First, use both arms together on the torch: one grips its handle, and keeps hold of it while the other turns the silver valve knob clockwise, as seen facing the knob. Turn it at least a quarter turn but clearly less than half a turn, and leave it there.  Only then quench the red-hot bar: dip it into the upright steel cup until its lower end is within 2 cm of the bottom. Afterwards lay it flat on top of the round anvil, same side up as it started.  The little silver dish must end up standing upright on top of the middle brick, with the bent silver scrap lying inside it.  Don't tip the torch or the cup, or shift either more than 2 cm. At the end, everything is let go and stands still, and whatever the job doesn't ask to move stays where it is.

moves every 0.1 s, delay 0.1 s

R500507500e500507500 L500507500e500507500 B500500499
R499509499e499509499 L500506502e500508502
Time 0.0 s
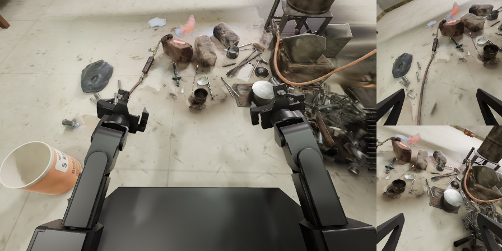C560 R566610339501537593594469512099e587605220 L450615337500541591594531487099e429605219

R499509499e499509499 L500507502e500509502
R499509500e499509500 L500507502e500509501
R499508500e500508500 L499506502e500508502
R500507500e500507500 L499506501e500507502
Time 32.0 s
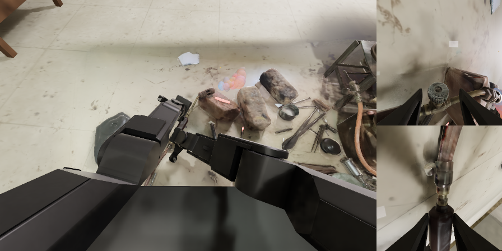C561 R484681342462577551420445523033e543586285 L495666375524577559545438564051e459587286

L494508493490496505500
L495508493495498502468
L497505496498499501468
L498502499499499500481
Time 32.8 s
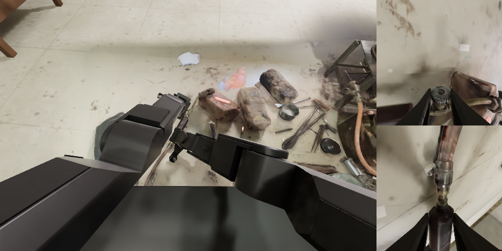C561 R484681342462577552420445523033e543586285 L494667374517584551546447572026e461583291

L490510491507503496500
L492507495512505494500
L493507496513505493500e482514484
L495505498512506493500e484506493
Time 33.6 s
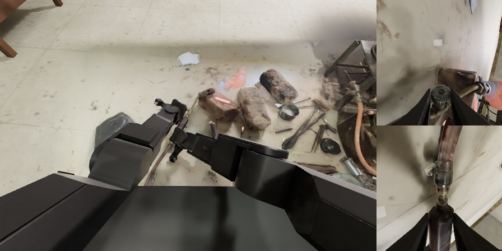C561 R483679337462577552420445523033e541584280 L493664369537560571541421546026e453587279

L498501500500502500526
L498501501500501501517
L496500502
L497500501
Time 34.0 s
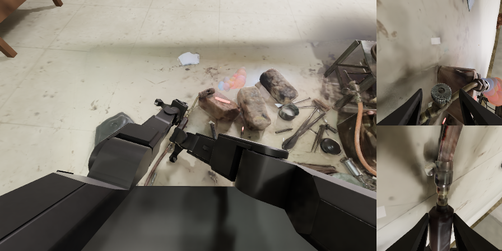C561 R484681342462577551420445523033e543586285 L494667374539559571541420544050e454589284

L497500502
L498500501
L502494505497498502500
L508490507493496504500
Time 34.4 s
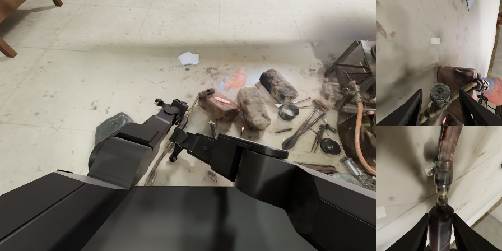C561 R484681342462577551420445523033e543586285 L494667373538562569542422546050e454589284

L512483512494496504500
L513488509491496505500
L510496504489495506500
L506494507489495506500
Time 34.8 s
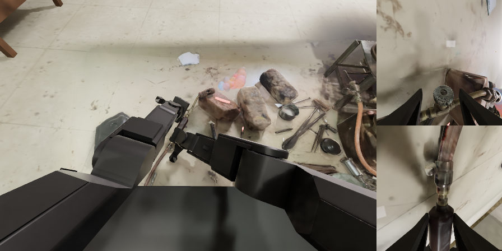C561 R484681342462577551420445523033e543586285 L494666375525576560545436562050e457587287

L501501499489496505500
L497509491490496505500
L499509492495497502469
L503507493497499500469
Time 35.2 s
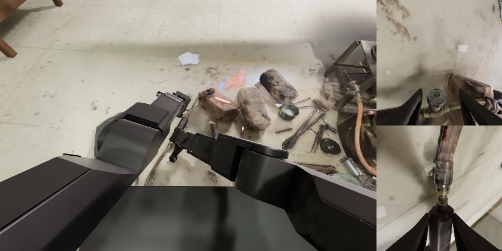C561 R484681342462577551420445523033e543586285 L493666375517583553546446570044e460582292

L505503497499500499481
L505502498499500499494
L505502497499500499494
L504502497499500499494
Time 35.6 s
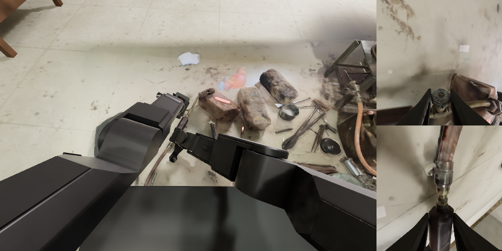C561 R484681342462577551420445523033e543586285 L492666374516584552546447571026e460582292

L501506494502501497504
L497509492505502496500
L494508492506502496500
L494509493508503495500
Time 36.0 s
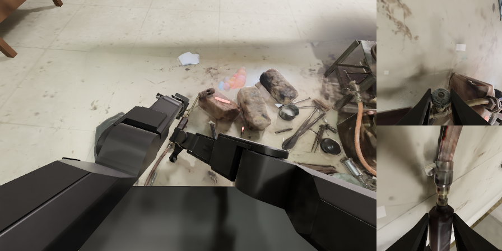C561 R484681342461577551420445523033e543586285 L492666374520580557545441567026e458585289

L497509494511506493500
L499507495512507493500
L499505496512506493500
L500501499510505495500
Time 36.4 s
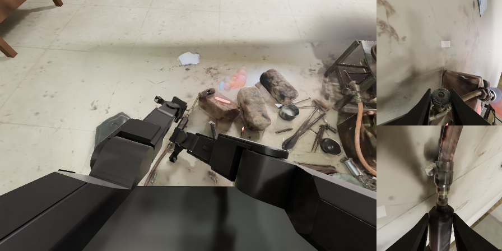C561 R483679337462577552420445523033e541584280 L492664370533565569543425550026e454587279

L502499499507504496500
L502501498503503498526
L502503497501502499526e498498503
L500503498500501500517
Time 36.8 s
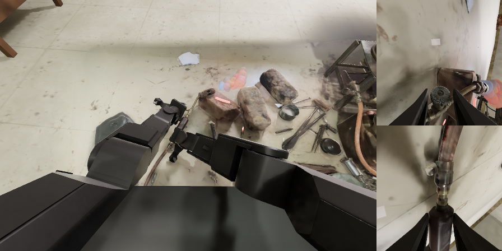C561 R482679337462577551420445523033e541584280 L492664369539559571541420544041e452587279

L498503499
L496501501
L496501501
L497501501
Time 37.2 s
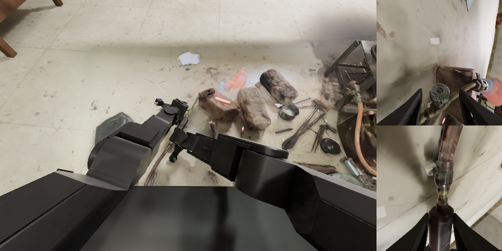C561 R482679337462577551420445523033e541584280 L493664369539558571541420543051e453586280

L498501500
L499502500
hold
L499502499
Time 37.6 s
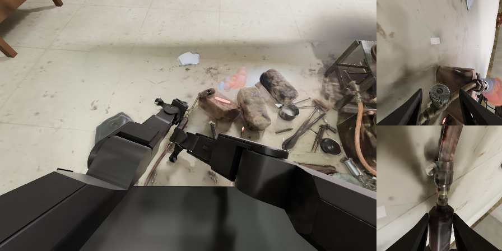C561 R482679337462577551420445523033e541584280 L493664369539559571542420544051e453586280

hold
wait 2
L505494504497498502500
L510488508494496504500
L513483512494496504500
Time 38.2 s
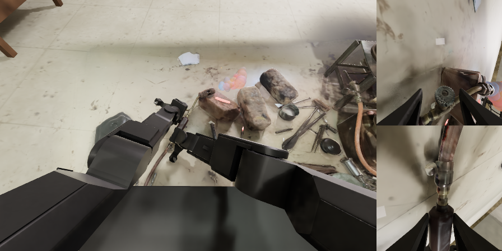C561 R482679337462577551420445523033e541584280 L492663370534565568543425550051e453586281

L511491507490495506500
L510498502488495506500
L509494506489495506500
L501499501490495506500
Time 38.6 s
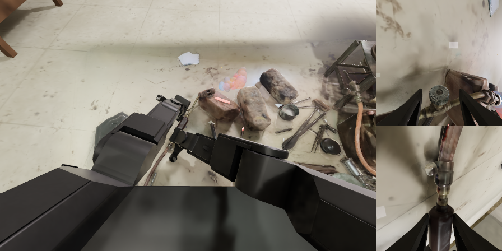C561 R482679337462577551420445523033e541584280 L493663370523577559546438563051e456584283

L498509492490496504500
L499508492494498501468
L502507493496499500468
L505501499499499499481
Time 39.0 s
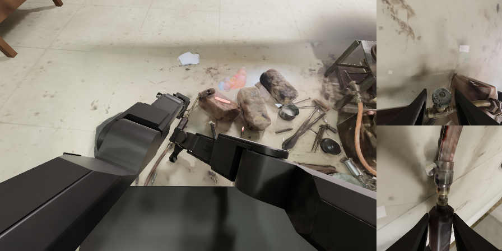C561 R482679337462577551420445523033e541584280 L491664369516584552547447571032e459580287

L505502498499499499494
L505502498499500499494
L504502498499500499494
L501506494502501498504
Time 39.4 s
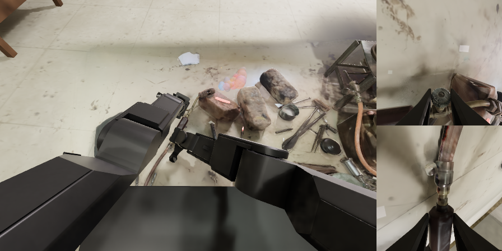C561 R482679337462577551420445523033e541584280 L491664369516584552546447571026e458580286

L497509492505502497500
L494508492506502496500
L494509493508504495500
L496509495511506493500
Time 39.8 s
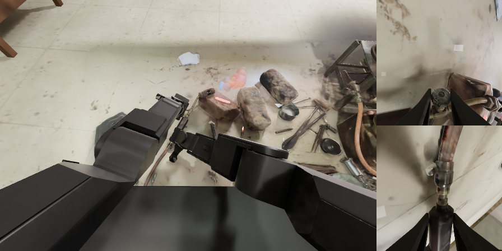C561 R483679337462577552420445523033e541584280 L491664370521579558545439565026e456583283

L498507495512507493500
L497504497512506494500
L499501499510506495500
L502498500508505496500
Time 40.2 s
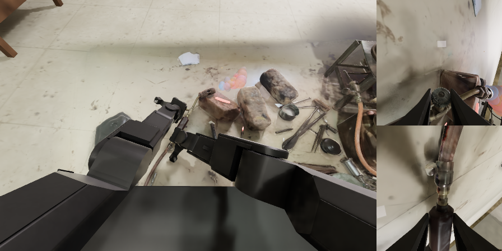C561 R483679337462577552420445523033e541584280 L492664370534564569542424549026e453587279

L502501498504503498526
L502503497500502500526
L501502498499501501517
hold
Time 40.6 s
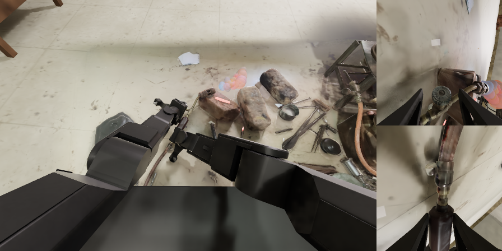C561 R483679337462577552420445523033e541584280 L492665369537560571542421545050e452586280

L502499500e499499503
L502498502e499498503
L498501501502503503500
L495499502500498498500
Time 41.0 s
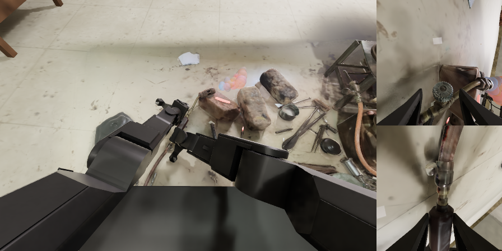C561 R483679337462577552420445523033e541584280 L494665369539560570544421543050e452586280

L496502500
hold
hold
L499503499
